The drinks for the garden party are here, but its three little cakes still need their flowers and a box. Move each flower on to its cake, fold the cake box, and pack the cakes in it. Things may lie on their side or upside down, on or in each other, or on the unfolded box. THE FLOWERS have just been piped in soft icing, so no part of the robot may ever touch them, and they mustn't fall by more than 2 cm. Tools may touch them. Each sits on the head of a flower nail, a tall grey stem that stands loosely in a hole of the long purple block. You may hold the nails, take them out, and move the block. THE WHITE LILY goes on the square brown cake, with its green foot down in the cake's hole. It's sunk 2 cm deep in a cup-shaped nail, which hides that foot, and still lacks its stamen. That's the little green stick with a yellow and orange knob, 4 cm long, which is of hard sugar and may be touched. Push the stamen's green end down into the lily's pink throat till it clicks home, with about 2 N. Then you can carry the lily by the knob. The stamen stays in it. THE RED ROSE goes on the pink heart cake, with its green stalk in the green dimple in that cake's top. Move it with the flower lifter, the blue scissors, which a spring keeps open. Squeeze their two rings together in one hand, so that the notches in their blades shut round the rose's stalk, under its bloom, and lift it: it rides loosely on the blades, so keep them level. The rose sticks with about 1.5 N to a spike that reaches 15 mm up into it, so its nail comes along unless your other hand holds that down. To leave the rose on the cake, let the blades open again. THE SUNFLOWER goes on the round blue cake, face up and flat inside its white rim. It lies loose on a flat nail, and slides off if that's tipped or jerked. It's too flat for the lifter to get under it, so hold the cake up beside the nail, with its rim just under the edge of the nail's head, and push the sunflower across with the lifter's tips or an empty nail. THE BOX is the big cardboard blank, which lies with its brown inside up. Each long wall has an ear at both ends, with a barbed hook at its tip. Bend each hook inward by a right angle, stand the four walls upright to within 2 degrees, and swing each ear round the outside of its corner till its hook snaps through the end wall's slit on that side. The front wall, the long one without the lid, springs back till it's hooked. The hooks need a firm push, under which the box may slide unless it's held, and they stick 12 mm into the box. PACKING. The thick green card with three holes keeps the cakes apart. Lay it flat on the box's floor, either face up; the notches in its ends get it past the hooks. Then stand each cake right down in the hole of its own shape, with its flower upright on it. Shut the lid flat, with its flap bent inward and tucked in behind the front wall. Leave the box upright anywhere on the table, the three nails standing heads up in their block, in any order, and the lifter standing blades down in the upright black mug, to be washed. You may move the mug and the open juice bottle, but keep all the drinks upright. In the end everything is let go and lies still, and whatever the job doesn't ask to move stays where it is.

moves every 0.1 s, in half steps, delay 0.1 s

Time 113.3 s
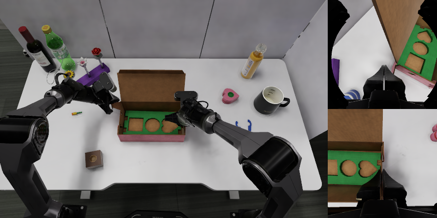C563 R519696336498595531600502500003 L454700358553579531551499414000

R516536477488498490498 L496496453
R516536477489498491498 L497496456
R516536477488498493498 L498496458
R516536477488498493498 L502498456
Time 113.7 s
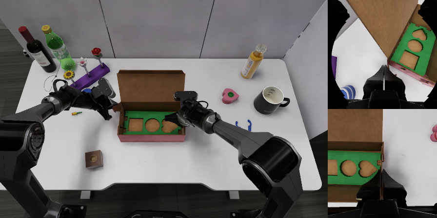C563 R519696336498595531600502500003 L454700353553579532552500414000

R519536477486500492498 L509500453
R519536477488500493498 L516500451
R505532481491498495498 L529496451494508495500
R490526484494496501498 L542494451492514491500
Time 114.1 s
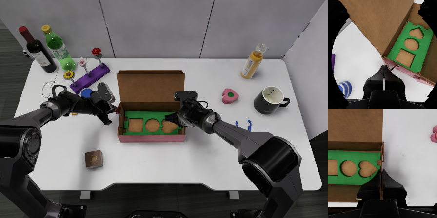C563 R519696336498595531600502501003 L454700348552579533553501415000

R481522485496494502498 L551492449489518488500
R470518489498492506498 L559490442487522487500
R461514492501492508498 L568488434485524483500
R451510491502490510498 L576486428484528482500
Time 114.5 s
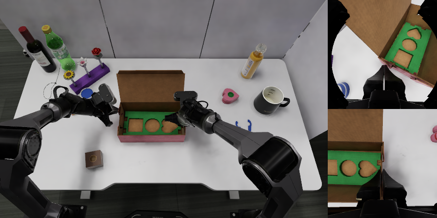C563 R519696336498595531600502501003 L455700347553579532552500414000

R447508493504490511498 L580486423482530481500
R443506495504490514498 L579484425482530481500
R443506495504490514498 L577484426482528481500
R443506495504490514498 L576486425482528481500
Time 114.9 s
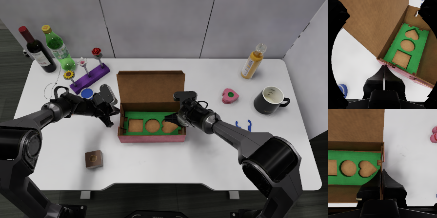C563 R519696336498595531600501502003 L456700346554578531551499414000

R443506495504490514498 L574486426482528481500
R443506495504490514498 L574486426484528482500
R443506495504490514498 L574486426484528482500
R443506495504490514498 L574486426484528482500
R461514492500494510498 L558490441486522486500
R478520490496496505498 L539494457489516491500
R493526487494498501498 L522498469492510494500
R505532481491500498498 L509500479495504496500
R505532481490500497498 L508500481497504497500
R512534479488502496498 L501500483
R520536478487502494498 L494500488497502500500
R520536478487502494498 L486492489
R518536478488502493498 L482486491
